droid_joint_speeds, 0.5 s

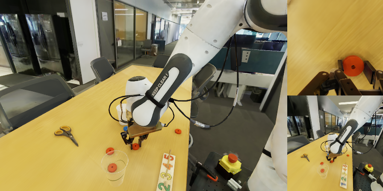R joints -1 12 10 -141 -7 153 39, 478 87 13, 0 0 -100, 41 91 0, 37. Camera 118 447 532, 60 -67 -44, -73 -68 4

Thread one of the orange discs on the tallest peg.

[-0.02, -0.48, 0.02, -0.25, 0.19, -0.21, -0.16, 1.00]
